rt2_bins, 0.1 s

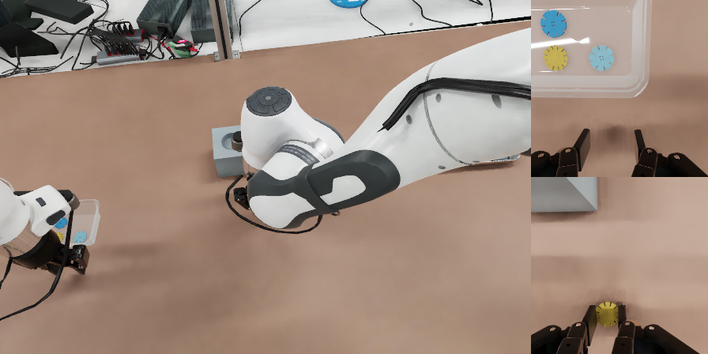R 447 -52 22, -2 6 -100, 2 -100 -6, 28. L 357 366 41, 0 0 -100, -8 -100 0, 50. Camera 57 -42 799, 52 -2 -85, -11 -99 -4

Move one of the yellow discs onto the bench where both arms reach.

0 128 128 128 128 128 128 172 128 128 128 128 128 128 109
